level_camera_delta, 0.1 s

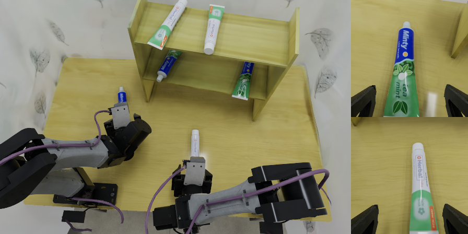R 35 811 186, 1 57 82, 100 5 -5, 64. L -192 824 368, -16 55 82, 98 -1 20, 68. Camera 893, -2 91 41, 100 2 0

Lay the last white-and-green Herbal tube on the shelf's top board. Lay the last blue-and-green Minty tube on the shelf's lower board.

R511519503495500494501 L497503503500500501501
